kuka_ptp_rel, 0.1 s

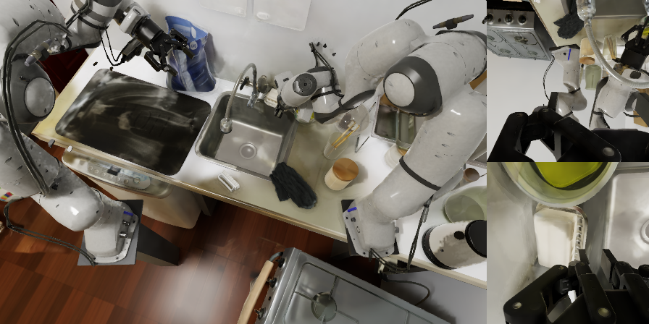R joints 27 16 1 -137 -77 173 35, 455 -169 77, 42 9 -90, -84 41 -35, 24. L joints -39 3 28 -117 -55 87 119, 406 168 366, -48 -73 -49, 86 -51 -9, 89. Camera -245 -2 1070, 41 -1 -91, -2 -100 0

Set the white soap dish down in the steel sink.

R: PTP_REL {A1 0.04, A2 1.10, A3 -0.15, A4 0.92, A5 -1.13, A6 0.12, A7 1.10}
R: GRIP(23.6)
